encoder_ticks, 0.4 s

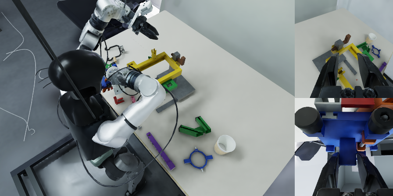R joints -125 -27 90 -18 -52 -18 22, 187 167 174, 16 74 -65, -97 23 3, 26. L joints -117 52 -37 39 -56 82 -45, 370 65 345, 49 -72 -49, -73 -65 22, 30. Camera -35 -357 824, 34 40 -85, 76 -65 0
624,1744,3066,1848,1452,1847,2300,26,719,2639,1622,2491,1414,2977,1541,30

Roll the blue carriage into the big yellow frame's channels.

550,1447,3004,1679,1512,1690,2205,0,719,2639,1622,2491,1414,2977,1541,31
